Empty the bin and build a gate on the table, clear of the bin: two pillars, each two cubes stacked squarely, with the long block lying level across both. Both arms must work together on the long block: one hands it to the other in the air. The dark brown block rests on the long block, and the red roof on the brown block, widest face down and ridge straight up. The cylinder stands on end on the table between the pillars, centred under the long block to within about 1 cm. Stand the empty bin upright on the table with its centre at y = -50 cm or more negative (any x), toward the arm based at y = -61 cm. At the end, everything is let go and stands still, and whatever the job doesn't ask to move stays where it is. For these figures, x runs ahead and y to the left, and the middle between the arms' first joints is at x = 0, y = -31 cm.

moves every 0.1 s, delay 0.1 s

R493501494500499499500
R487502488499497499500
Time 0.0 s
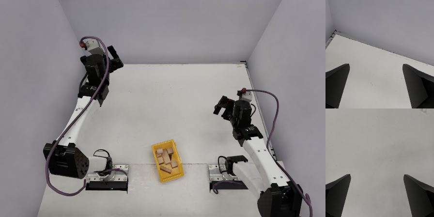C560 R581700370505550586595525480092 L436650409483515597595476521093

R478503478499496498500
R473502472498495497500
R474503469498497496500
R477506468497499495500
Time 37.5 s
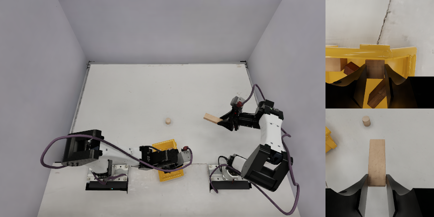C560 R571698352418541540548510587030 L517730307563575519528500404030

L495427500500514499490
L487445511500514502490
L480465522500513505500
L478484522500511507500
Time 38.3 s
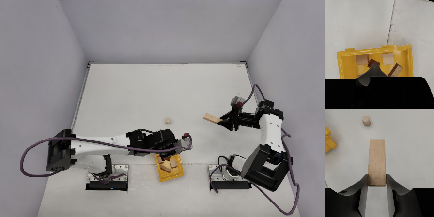C560 R571698352418541540548510587030 L516708315568572512516501401000

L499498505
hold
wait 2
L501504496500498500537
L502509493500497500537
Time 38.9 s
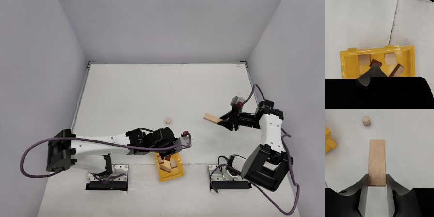C560 R571698352418541540548510587030 L515708316568572513518500402003

L503522486499495501531
L504530483499493502500
L505527486499492501500
L506522490499491500500
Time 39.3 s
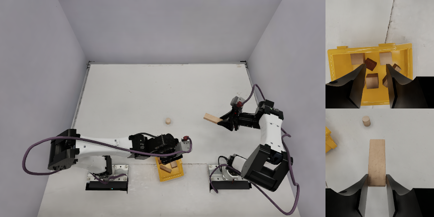C560 R571698352418541540548510587030 L515715312565575513520500402037

L507515494500491498500
L508513494500492497500
L506513493500493498500
L505511495500493498500
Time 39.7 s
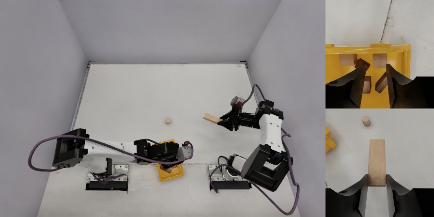C560 R571698352418541540548510587030 L516721309564576516525499403037

L505507497501494498500
L504506498501495498500
L503506497501495499500
L502507497500496499500
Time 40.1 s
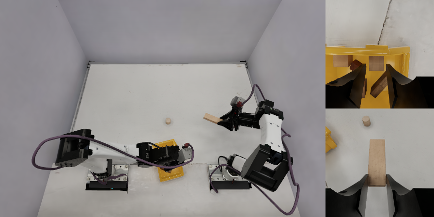C560 R571698352418541540548510587030 L517724308563575518528499404037

L502508496500496500500
L501507497500496499500
L501504498501497499500
L501502499501497499500
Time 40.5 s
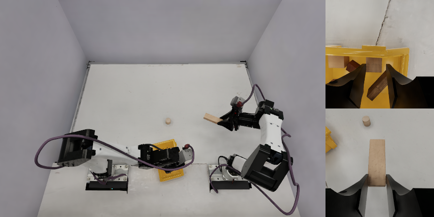C560 R571698352418541540548510587030 L517726307563575519530499405037

hold
hold
hold
hold
